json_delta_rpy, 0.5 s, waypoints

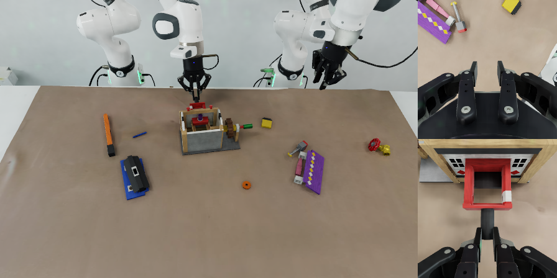R 282 -50 85, 40 8 -91, 15 -99 -2, 17. L 385 367 254, 0 1 -100, -94 -34 0, 33. Camera 1073 -34 853, -60 3 -80, 2 100 3

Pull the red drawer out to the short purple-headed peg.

{"right": {"position": {"x": -0.4, "y": -0.9, "z": 0.3}, "rotation": {"roll": -0.1, "pitch": 0.1, "yaw": 0.2}, "grip": 0.37}, "left": {"position": {"x": -6.1, "y": -30.4, "z": -23.4}, "rotation": {"roll": 1.4, "pitch": 3.0, "yaw": 14.1}, "grip": 0.66}}
